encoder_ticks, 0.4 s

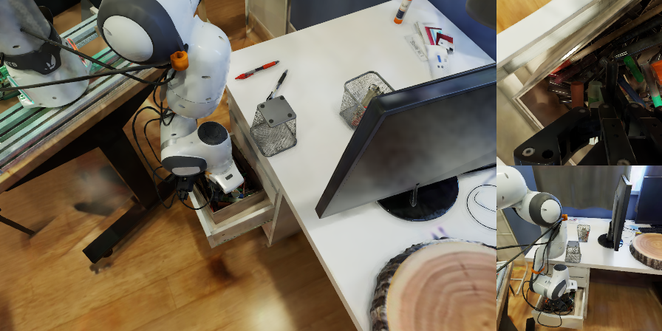R joints 29 86 -7 -109 -22 196 15, 347 156 -292, 1 -2 -100, -58 81 -2, 9. Camera 680 -92 681, -30 35 -89, 75 67 1
2381,3025,1963,805,1800,4279,2220,9

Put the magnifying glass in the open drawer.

2365,3019,1975,799,1799,4284,2218,0
